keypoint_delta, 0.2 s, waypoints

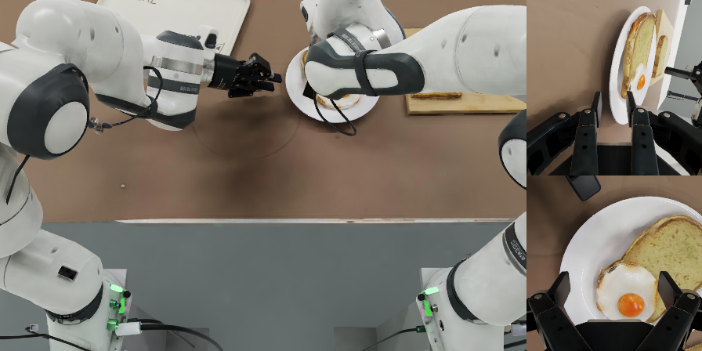R 114 987 665, -8 99 11, 38 -7 92, 87. L 16 1011 673, 85 51 14, 50 -86 11, 31. Camera 1063, -1 92 40, 100 1 0

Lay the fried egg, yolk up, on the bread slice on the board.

R497512510505505506509495513 L486509489498503503503495506
